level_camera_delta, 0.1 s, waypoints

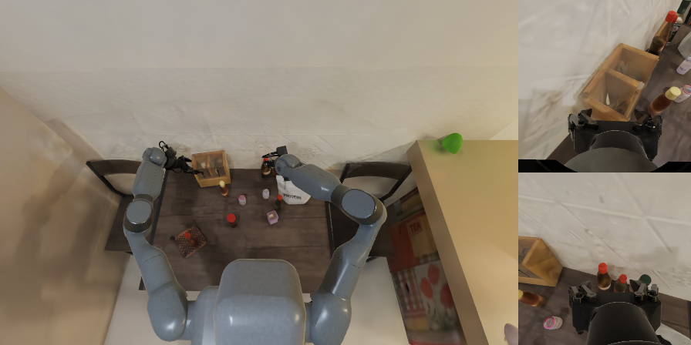R 52 1113 677, -17 81 57, 96 0 28, 80. L -379 1199 696, 44 83 35, 62 0 -79, 89. Camera 1394, -2 88 48, 100 2 0

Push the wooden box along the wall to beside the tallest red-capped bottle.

R500500500500500499501 L525500505500503500500
